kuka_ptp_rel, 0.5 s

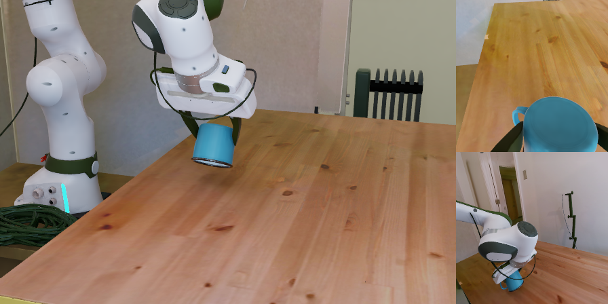R joints -2 -14 -29 -136 24 110 -78, 402 -125 97, 6 52 -85, 99 -14 -2, 82. Camera 726 -1321 466, -23 92 -31, 97 24 0

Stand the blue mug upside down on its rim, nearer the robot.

PTP_REL {A1 -5.79, A2 16.19, A3 -6.04, A4 8.11, A5 13.19, A6 -18.19, A7 -16.06}
GRIP(66.2)
